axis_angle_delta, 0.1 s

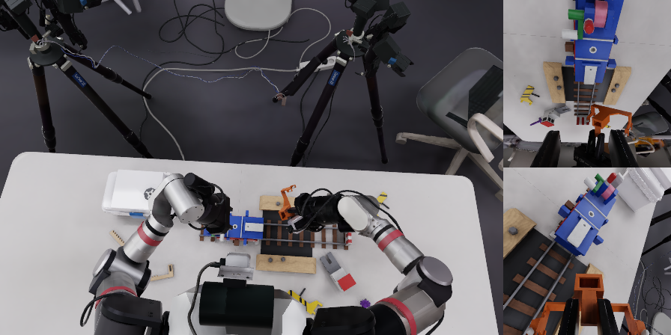R 362 -147 171, 8 68 -73, 76 43 48, 15. L 317 57 249, 2 -42 -91, 100 5 0, 44. Camera 46 -34 1358, 37 2 -93, 5 -100 -1

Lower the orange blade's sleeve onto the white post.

right position: -1.8 6.1 2.3; rotation: 0.54 0.73 -0.42 21.9; gripper: 0.0
left position: 0.0 0.0 0.0; rotation: 0.71 -0.43 -0.56 0.3; gripper: 4.4
